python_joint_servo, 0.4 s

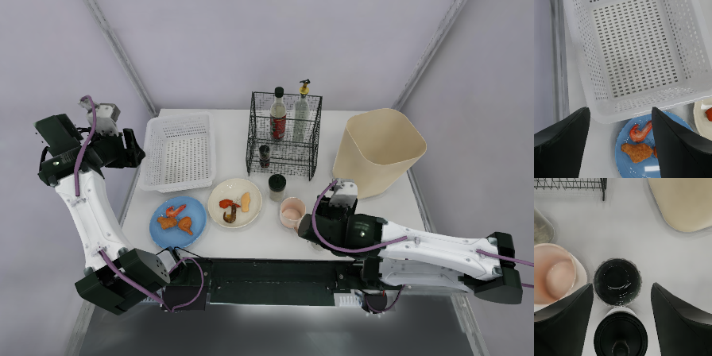R joints 74 59 46 -60 58 67, 170 -167 168, 87 -8 -50, -8 -100 2, 52. L joints 35 67 75 -50 32 25, 285 412 290, 83 -6 -56, -7 -100 0, 56. Camera -123 10 837, 51 2 -86, 2 -100 -1
right.servo_j([1.292, 1.024, 0.810, -1.046, 1.005, 1.178])
right.gripper.move(0.052)
left.servo_j([0.616, 1.162, 1.314, -0.876, 0.566, 0.429])
left.gripper.move(0.056)

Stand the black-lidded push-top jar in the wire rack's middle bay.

right.servo_j([1.191, 1.021, 0.635, -0.707, 0.949, 0.990])
